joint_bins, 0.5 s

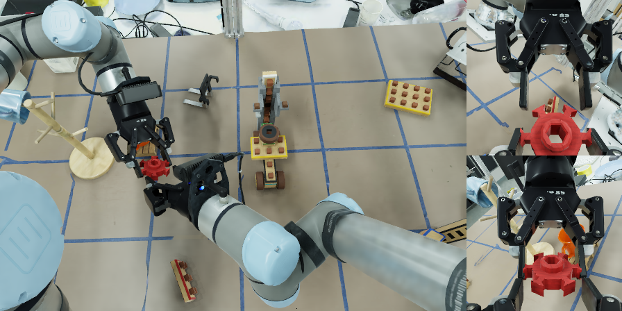R joints 126 -73 128 -207 -79 22, 398 149 234, 58 67 -46, 52 -74 -43, 60. L joints -88 -121 -77 -134 73 142, 422 174 218, -83 -32 -45, -52 74 43, 64. Camera 177 -20 802, 42 4 -91, -2 -100 -5

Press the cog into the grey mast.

129 131 126 128 128 128 173 128 128 128 128 128 128 69
